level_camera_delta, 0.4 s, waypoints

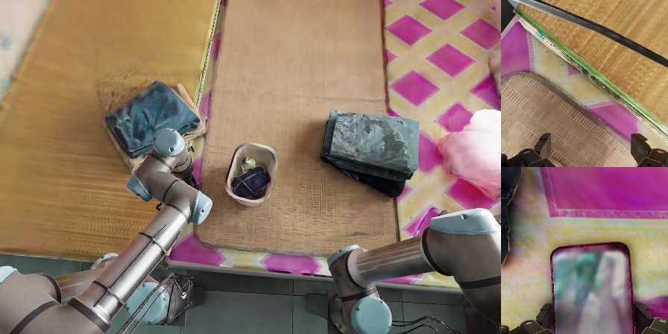R 794 1263 174, 0 100 0, -81 0 -59, 88. L -216 1074 350, 0 100 0, -54 0 84, 87. Camera 1253, 0 94 34, 100 0 0

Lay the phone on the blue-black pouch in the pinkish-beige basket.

R500495499500500500460 L500500500500500500501
